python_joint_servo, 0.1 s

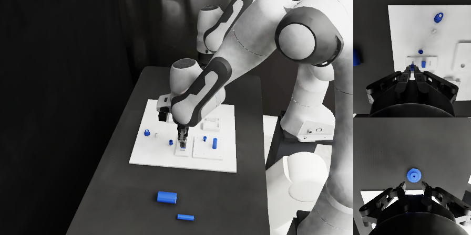R joints 1 4 -23 -151 5 154 17, 394 -411 85, -1 2 -100, -100 -3 1, 50. L joints -31 19 -2 -132 0 152 -79, 444 -37 63, 0 -2 -100, 3 -100 2, 9. Camera 345 798 880, 11 -76 -64, -99 -15 0
right.servo_j([0.017, 0.078, -0.399, -2.632, 0.091, 2.686, 0.299])
right.gripper.move(0.050)
left.servo_j([-0.533, 0.340, -0.038, -2.302, 0.000, 2.647, -1.381])
left.gripper.move(0.009)

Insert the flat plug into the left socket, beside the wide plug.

right.servo_j([0.006, 0.128, -0.395, -2.642, 0.135, 2.758, 0.249])
left.servo_j([-0.539, 0.370, -0.034, -2.278, 0.021, 2.649, -1.405])
left.gripper.move(0.000)
